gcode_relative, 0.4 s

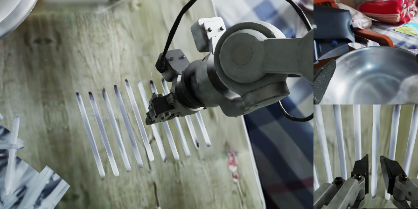R 376 -187 15, 0 0 -100, 20 -98 0, 19. L 541 209 246, 96 -14 -26, -15 -99 -2, 100. Camera 133 199 849, 28 -41 -87, -13 -91 39

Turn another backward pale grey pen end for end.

T1 G91 G1 X0.2 Y2.0 Z0.3 A0.4 B0.1 C-0.1 S0.0
